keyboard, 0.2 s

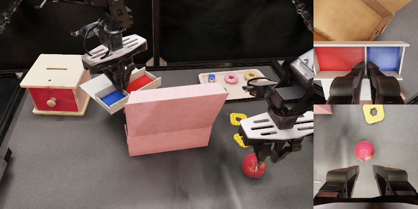R 228 448 308, 1 100 0, 99 -1 16, 25. L -85 394 478, -1 100 -1, -72 -1 -69, 3. Camera 530, 0 69 73, 100 0 0

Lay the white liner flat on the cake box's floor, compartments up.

L> d19 f5 s9 e8 x3
